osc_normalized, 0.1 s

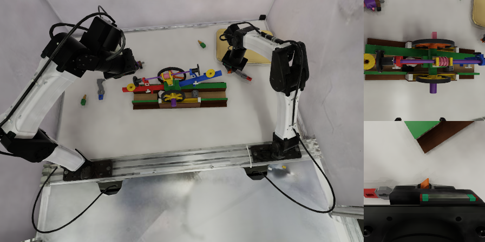R 419 -278 41, 7 -1 -100, 59 81 3, 14. L 274 137 326, 42 -34 -84, -2 -93 36, 30. Camera -145 5 885, 36 -2 -93, -9 -100 -2

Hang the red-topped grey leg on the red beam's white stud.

[-0.153, -0.035, 0.047, -0.010, 0.004, 0.174, 1.00, 0.000, 0.000, 0.000, 0.000, 0.000, 0.000, 0.35]
